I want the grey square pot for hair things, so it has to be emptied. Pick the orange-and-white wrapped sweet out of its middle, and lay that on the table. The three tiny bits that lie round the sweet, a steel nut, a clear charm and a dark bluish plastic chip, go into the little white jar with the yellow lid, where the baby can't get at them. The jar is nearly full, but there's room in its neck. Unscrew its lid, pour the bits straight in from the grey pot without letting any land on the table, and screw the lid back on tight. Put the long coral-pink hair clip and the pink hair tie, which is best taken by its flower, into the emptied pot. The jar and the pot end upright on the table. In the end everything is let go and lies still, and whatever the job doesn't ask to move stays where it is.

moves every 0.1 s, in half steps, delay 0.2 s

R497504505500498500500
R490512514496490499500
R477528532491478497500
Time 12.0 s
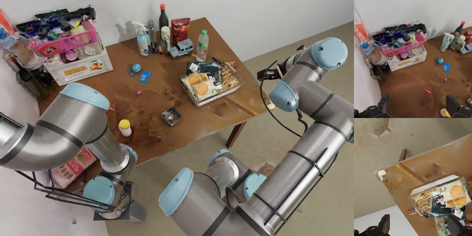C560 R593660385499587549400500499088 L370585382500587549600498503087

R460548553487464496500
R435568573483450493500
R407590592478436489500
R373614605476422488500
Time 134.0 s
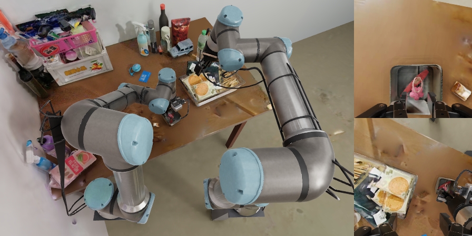C560 R531682415482597517431500428068 L492752401500600500417500444035

L500452502
L500452502
L500452502
L500464500
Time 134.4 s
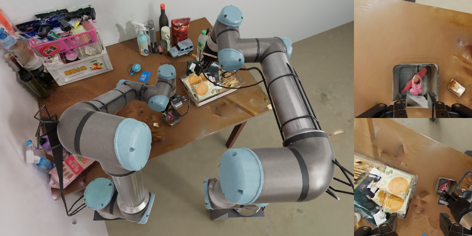C560 R531682415482597517431500428068 L492747401500600500417500444035

L500474500
L500484500
L500490500
L500494500
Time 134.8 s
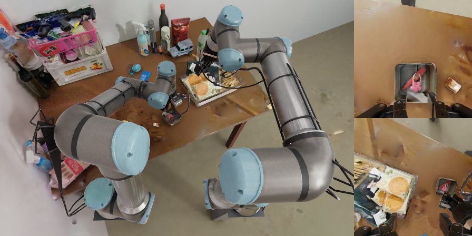C560 R531682415482597517431500428068 L492743401500600500417500444035

L500496500
hold
hold
hold
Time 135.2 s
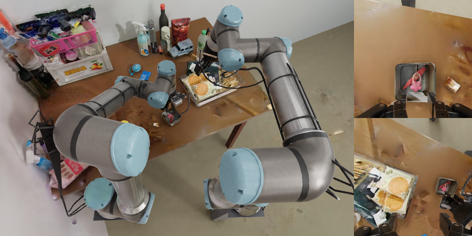C560 R531682415482597517431500428068 L492742401500600500417500444035

hold
hold
hold
hold
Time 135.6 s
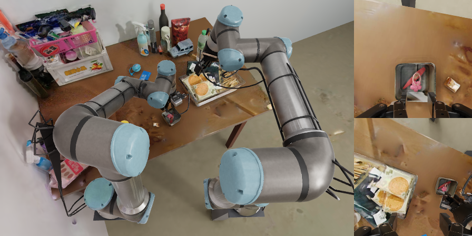C560 R531682415482597517431500428068 L492741401500600500417500444035

hold
hold
hold
hold
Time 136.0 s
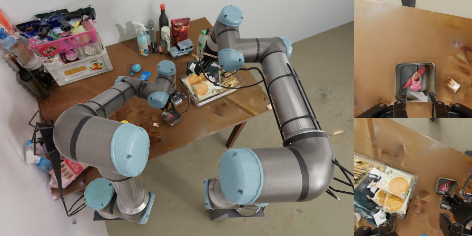C560 R531682415482597517431500428068 L492741401500600500417500444035

hold
hold
hold
hold
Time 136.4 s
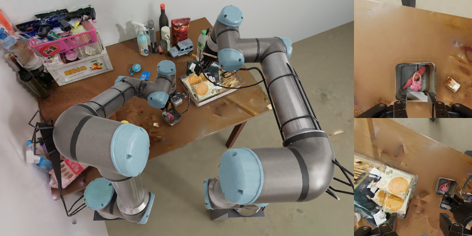C560 R531682415482597517431500428068 L492741401500600500417500444035

done
